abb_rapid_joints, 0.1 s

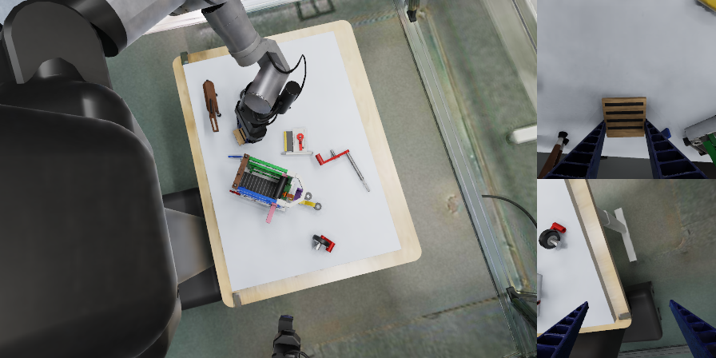R joints -30 -92 74 -132 -36 37 1, 201 -292 153, 24 15 -96, -28 -94 -21, 103. L joints -55 53 -98 -79 89 46 38, 211 261 16, -24 -6 -97, 21 -98 0, 47. Camera 211 -50 995, 4 16 -99, 97 -24 0
T_ROB_R: MoveAbsJ [-29.8,-92.3,73.8,-132.2,-36.5,36.7,0.8], vmax, fine, tool0;
T_ROB_R: g_MoveTo 102.9;
T_ROB_L: MoveAbsJ [-55.4,52.6,-98.4,-79.3,88.9,46.5,38.2], vmax, fine, tool0;
T_ROB_L: g_MoveTo 47.5;

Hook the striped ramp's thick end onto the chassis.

T_ROB_R: g_MoveTo 103.3;
T_ROB_L: MoveAbsJ [-57.0,52.2,-101.2,-79.2,90.1,45.0,38.2], vmax, fine, tool0;
T_ROB_L: g_MoveTo 4.3;
